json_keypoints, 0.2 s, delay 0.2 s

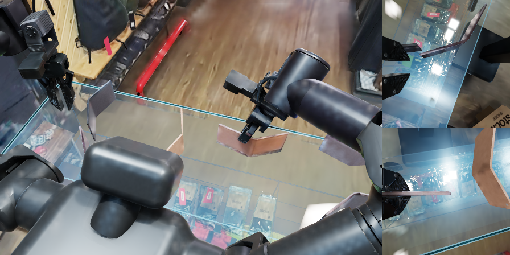R 432 -134 126, 4 26 -96, 99 -13 1, 5. L 314 399 169, -18 -8 -98, -43 90 0, 19. Camera -121 -193 852, 57 23 -78, 38 -93 0
{"right": {"points": [426.8, -165.2, 241.4, 419.4, -132.4, 125.5, 444.2, -135.6, 125.7]}, "left": {"points": [335.7, 408.6, 287.1, 306.1, 416.3, 169.4, 322.9, 380.8, 169.5]}}

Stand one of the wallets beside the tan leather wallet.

{"right": {"points": [417.9, -98.6, 239.4, 394.4, -75.4, 123.6, 412.0, -65.8, 123.6]}, "left": {"points": [335.7, 408.7, 287.4, 306.1, 416.6, 169.6, 323.0, 380.6, 169.7]}}
